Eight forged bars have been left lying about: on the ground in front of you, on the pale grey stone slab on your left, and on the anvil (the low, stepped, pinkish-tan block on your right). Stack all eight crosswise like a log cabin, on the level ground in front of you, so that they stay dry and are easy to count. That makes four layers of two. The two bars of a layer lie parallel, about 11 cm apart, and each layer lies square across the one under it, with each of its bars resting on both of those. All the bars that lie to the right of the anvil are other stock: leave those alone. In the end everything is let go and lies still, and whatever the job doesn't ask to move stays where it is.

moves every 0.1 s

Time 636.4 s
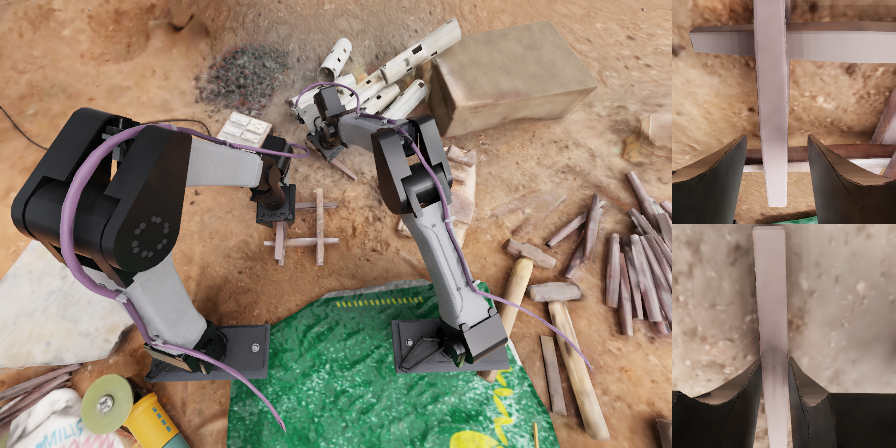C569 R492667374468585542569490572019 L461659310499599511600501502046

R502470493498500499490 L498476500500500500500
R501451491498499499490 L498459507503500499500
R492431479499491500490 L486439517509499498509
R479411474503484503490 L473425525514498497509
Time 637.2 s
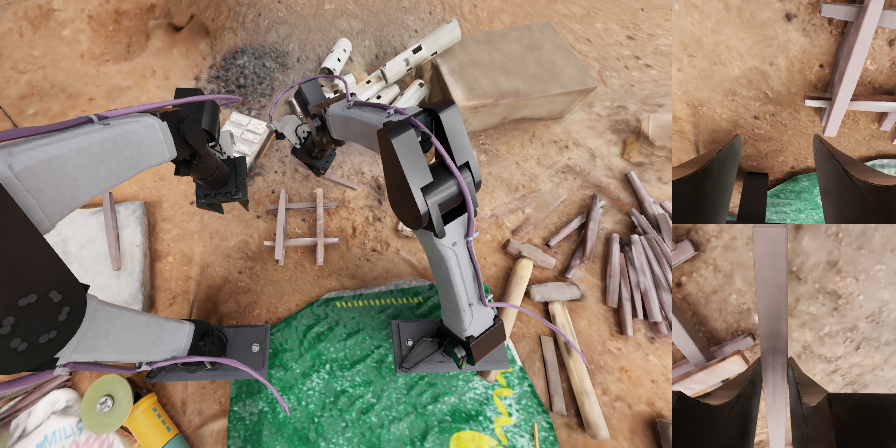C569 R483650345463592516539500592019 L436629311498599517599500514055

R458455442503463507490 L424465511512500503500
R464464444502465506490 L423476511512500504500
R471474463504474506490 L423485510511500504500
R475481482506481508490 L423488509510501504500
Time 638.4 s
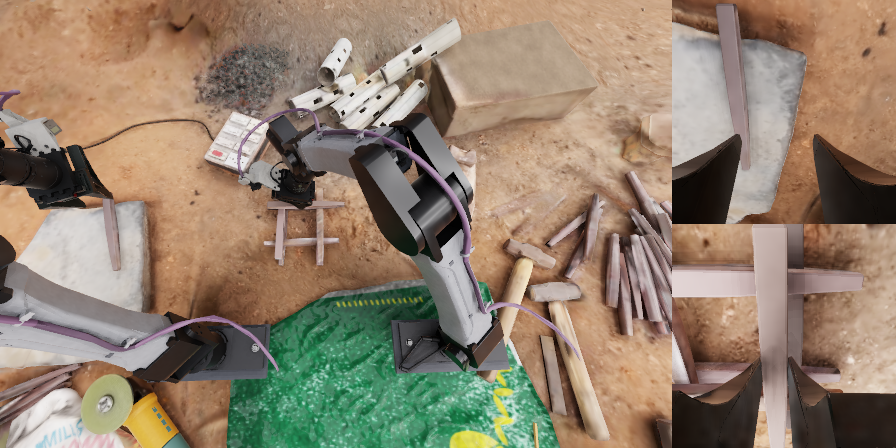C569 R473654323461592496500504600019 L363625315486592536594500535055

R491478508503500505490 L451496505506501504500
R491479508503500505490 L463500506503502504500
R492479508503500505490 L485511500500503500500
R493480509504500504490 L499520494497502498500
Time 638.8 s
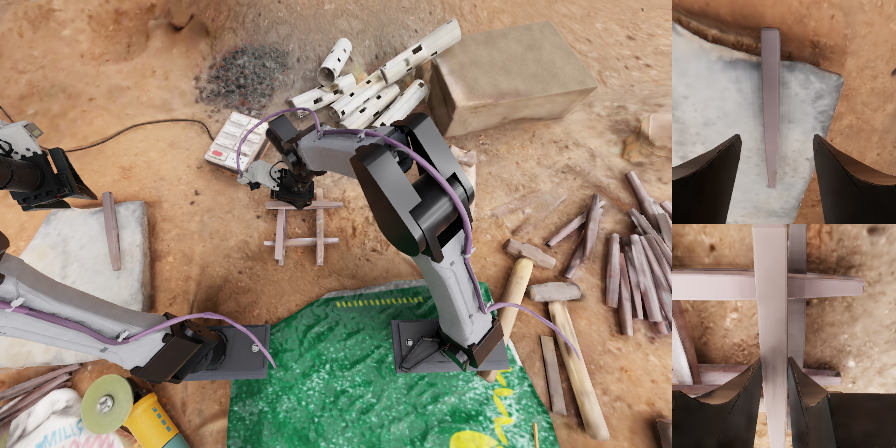C569 R472653323458591495499505600019 L351628316485591538594500535055

R494483508504501503490 L501514492498502498500
R496489507503501502490 L502509492
R499496504 L500506494
R500502501 L500505494
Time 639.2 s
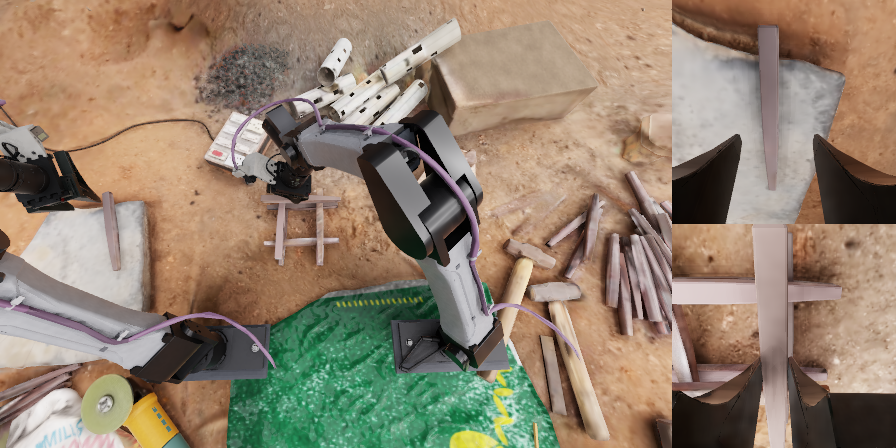C569 R470648325456590498499501600019 L352630315486592538594500535055

R501503500 L500505494
R501503500 L500505494
R501503500 L500504495
R501503500 L501503497
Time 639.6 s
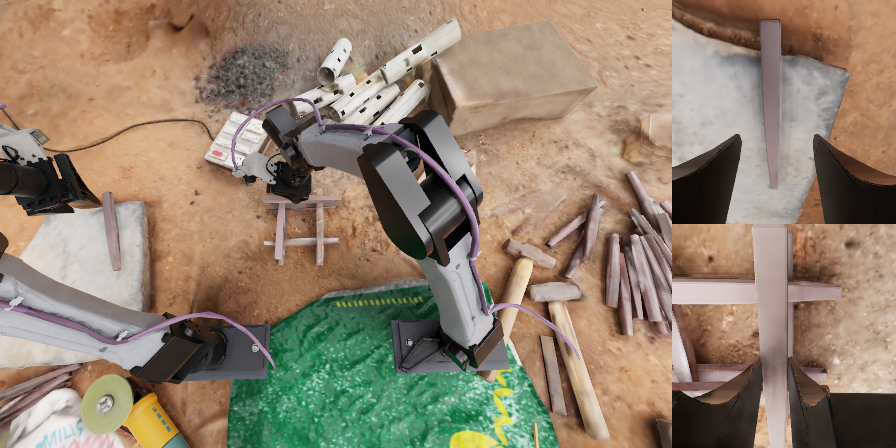C569 R470648325456590498499501600019 L352631314487592537594500534055

R501503500 L501502499
R501503500
R501503500
R501503500
R501503500
R501503499
R501503499
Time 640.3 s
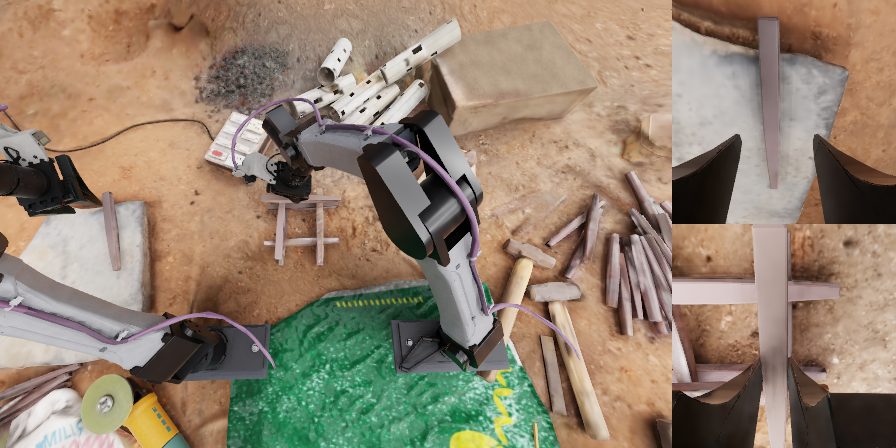C569 R470648325456590499499501600019 L352631314487592537594499534055

R501503499
R501503499
R501503499
R501503499
R501503499
R501503499
R501503499
R501502499
R501502499
R501502499
R499507499500500495490 L499507498498499499500
R497513499500501490490 L499515495496499499500
R496518500500501488490 L497531490493499498500
R494523498500501487490 L495542486490499498500
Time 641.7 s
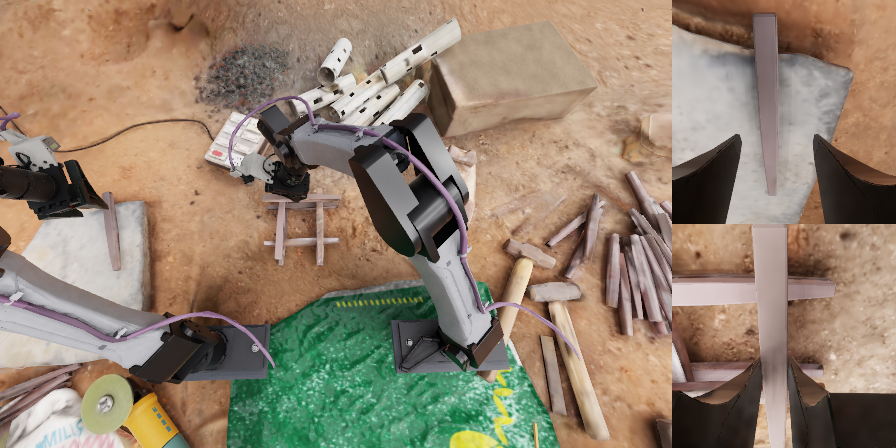C569 R470651326463593499501501600019 L352638313490593534594498534055

R496519496499501491490 L497545483489499498500
R498512498500501494490 L498543482488499498500
R500505499500500497490 L498529486491500500500
R499503500 L495518490493500501500
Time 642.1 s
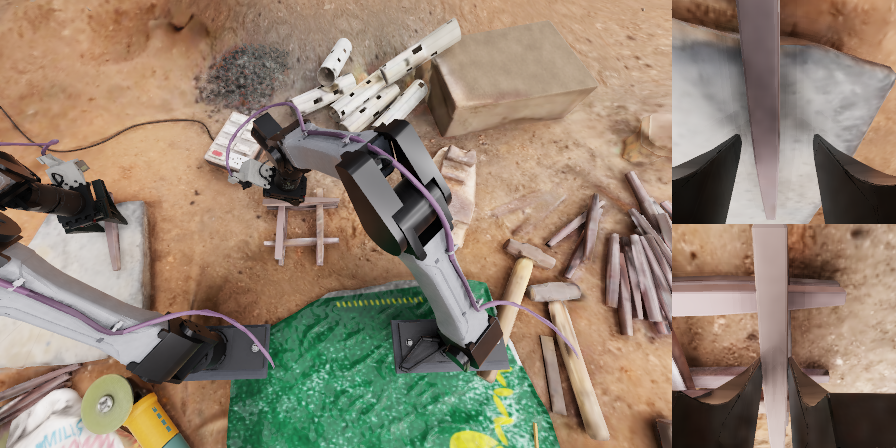C569 R469654325468595499501502600019 L353652309494597525594496535055

R499503499 L495507493495500502500
R499503499 L494502495497500503500
R499507498 L494502496497500503500
R499511497 L495502496497500502500
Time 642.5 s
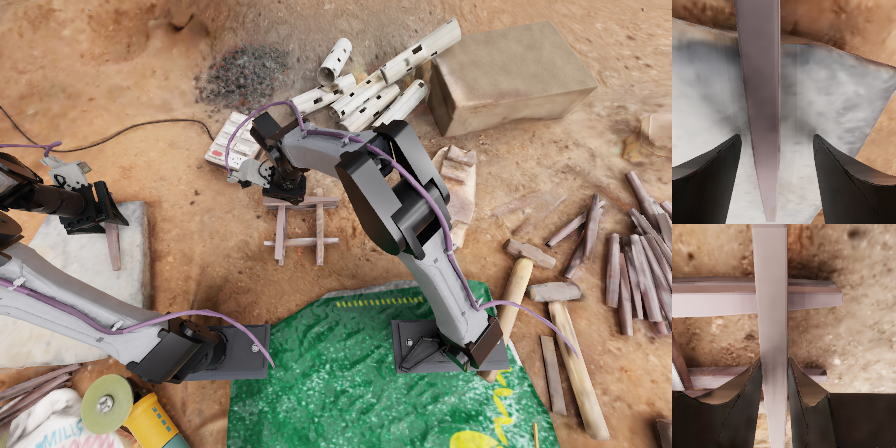C569 R469654326468595499502501600019 L353652309495597525594496535055

R500510497 L495502496497500502500
R500507498 L495502496497500502500
R499504499501500500529 L494502496497500503460
R499503499501500500529 L494502496497500503460
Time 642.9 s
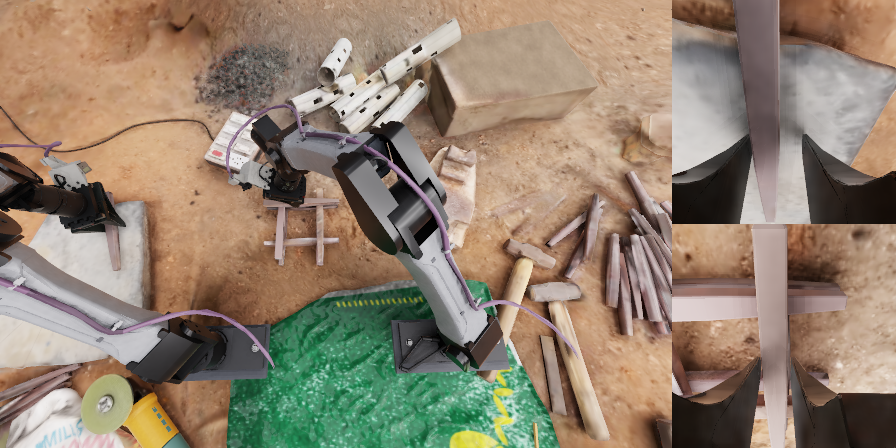C569 R469655326469595499501501600034 L353652308494597524594498535028

R500503498500500499523 L495502496497500502463
R502504496 L499501498498500500482
R502504496 L499501498498500500482
R502503497 L499501499499500501482
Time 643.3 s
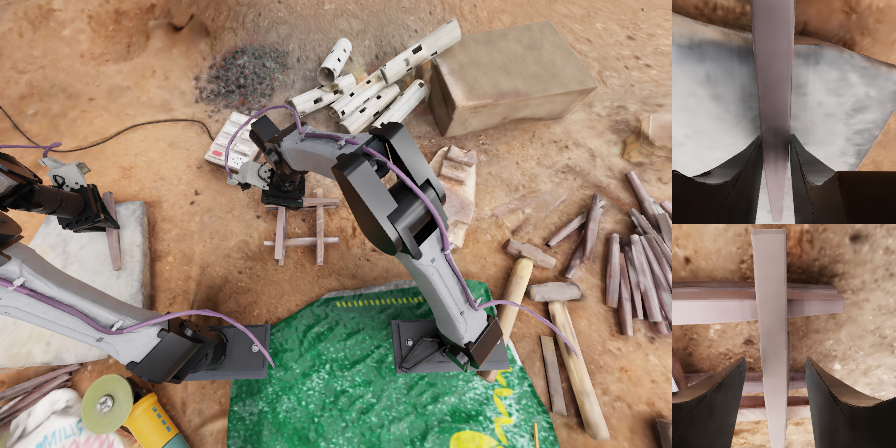C569 R469655326469595500501501600046 L352652308492597524594499535019

R502503497
R502497498 L499491499
R502489498 L498481499
R503468500501501501500 L499462502500502503490
R502447504503502503500 L499443507503504505490
